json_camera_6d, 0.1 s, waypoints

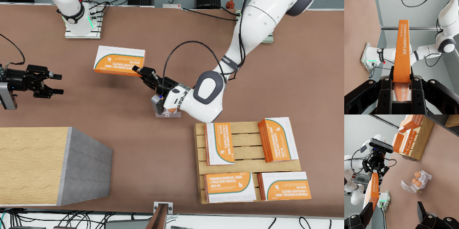R -421 -113 787, 94 7 34, -30 61 73, 75. L -138 -170 800, -84 -51 18, -1 -32 -95, 25. Camera 1040, 0 -32 -95
{"right": {"position": [-0.421, -0.113, 0.787], "rotation": [0.158, 0.788, -0.595, -0.303, 0.612, 0.730], "gripper": 0.075}, "left": {"position": [-0.138, -0.170, 0.800], "rotation": [-0.538, 0.800, -0.266, -0.010, -0.321, -0.947], "gripper": 0.025}}

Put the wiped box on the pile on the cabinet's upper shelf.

{"right": {"position": [-0.377, -0.148, 0.797], "rotation": [0.332, 0.857, -0.394, -0.120, 0.453, 0.883], "gripper": 0.074}, "left": {"position": [-0.138, -0.169, 0.800], "rotation": [-0.534, 0.801, -0.270, -0.004, -0.322, -0.947], "gripper": 0.000}}
